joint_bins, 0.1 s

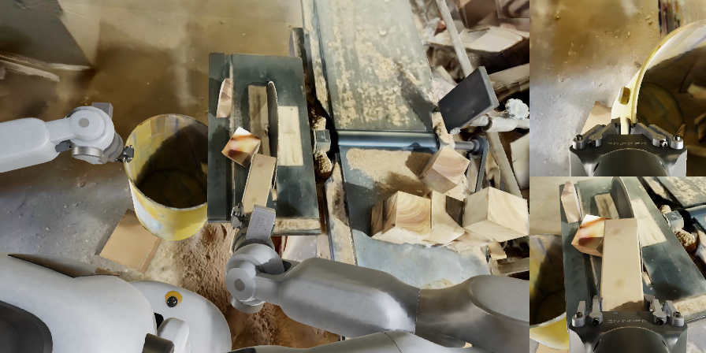R joints -149 -30 65 141 104 16 59, 360 -180 77, 64 11 -76, 10 -99 -6, 54. L joints 41 -42 24 -106 -123 19 -79, 419 215 -69, 24 8 -97, 33 -94 0, 10. Camera 76 -183 884, 42 0 -91, 29 -95 13

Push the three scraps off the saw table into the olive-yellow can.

127 122 135 123 137 128 127 63 123 127 129 134 126 131 129 0
